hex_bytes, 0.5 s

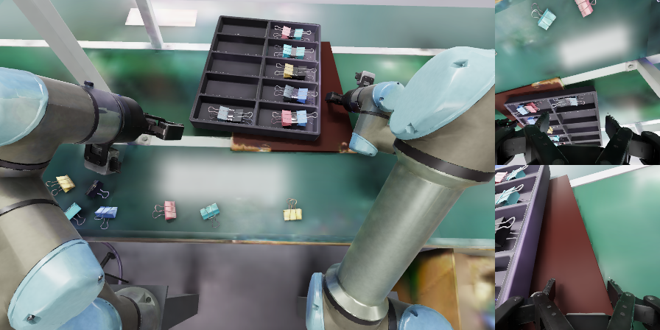R 349 727 624, -6 79 61, 96 20 -17, 74. L -176 436 315, 21 82 53, -93 0 36, 80. Camera 748, 1 90 44, 100 -1 0

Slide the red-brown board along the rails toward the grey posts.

7F07618198028068032A0800800800800800800158
